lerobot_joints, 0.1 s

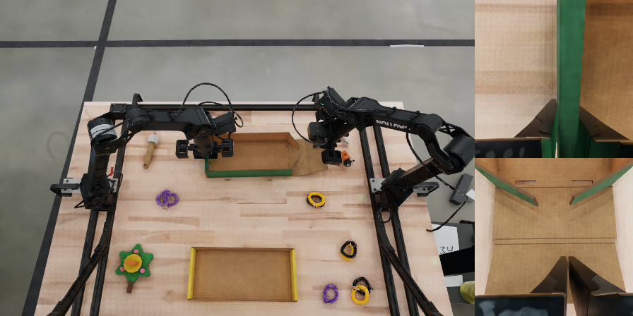R joints -48 85 47 -40 -14 -49, 179 -247 71, -1 34 -94, 100 3 0, 1. L joints 26 118 79 -51 1 -66, 155 125 30, -1 -1 -100, 2 -100 1, 8. Camera -301 6 1047, 41 1 -91, 0 -100 -1
{"right_j1.pos": -47.9, "right_j2.pos": 85.5, "right_j3.pos": 47.4, "right_j4.pos": -39.7, "right_j5.pos": -14.3, "right_j6.pos": -48.5, "right_grip.pos": 1, "left_j1.pos": 26.0, "left_j2.pos": 118.2, "left_j3.pos": 79.1, "left_j4.pos": -51.1, "left_j5.pos": 0.7, "left_j6.pos": -66.2, "left_grip.pos": 10}

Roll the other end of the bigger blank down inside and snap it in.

{"right_j1.pos": -50.5, "right_j2.pos": 82.0, "right_j3.pos": 44.9, "right_j4.pos": -40.0, "right_j5.pos": -16.3, "right_j6.pos": -50.5, "right_grip.pos": 2, "left_j1.pos": 26.0, "left_j2.pos": 118.2, "left_j3.pos": 79.1, "left_j4.pos": -51.1, "left_j5.pos": 0.7, "left_j6.pos": -66.2, "left_grip.pos": 0}
